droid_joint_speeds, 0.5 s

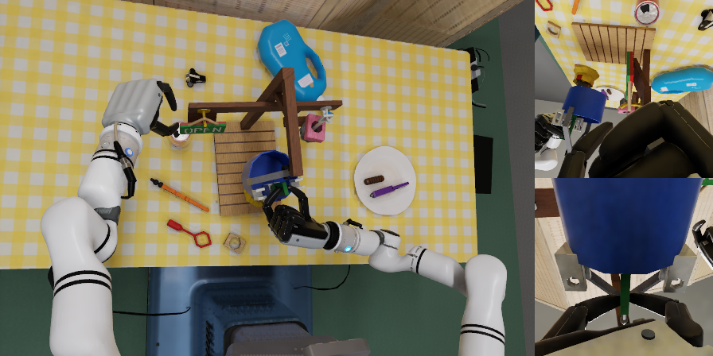R joints 54 -94 15 -75 -122 68 -103, 403 40 322, 93 24 27, -25 97 0, 7, tips -7 84 130, -5 116 136, -14 89 85, -32 88 81, -51 93 79. L joints -86 -42 22 -83 89 20 -87, 532 249 309, -3 -72 -69, 99 8 -12, 23, tips 13 72 133, 16 120 139, 20 86 84, 37 87 77, 56 94 73. Camera 347 258 1032, 10 -25 -96, -1 -97 25

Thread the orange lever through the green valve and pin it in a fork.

[0.00, 0.00, 0.00, 0.00, 0.00, 0.00, 0.00, 0.72, 0.000, -0.013, 0.005, -0.001, 0.010, 0.004, 0.000, 0.000, 0.000, 0.000, 0.000, 0.000, 0.000, 0.000, 0.000, 0.00, 0.00, 0.00, 0.00, 0.00, 0.00, 0.00, 0.69, 0.000, -0.002, 0.001, 0.000, 0.002, 0.001, 0.000, 0.000, 0.000, 0.000, 0.000, 0.000, 0.000, 0.000, 0.000]
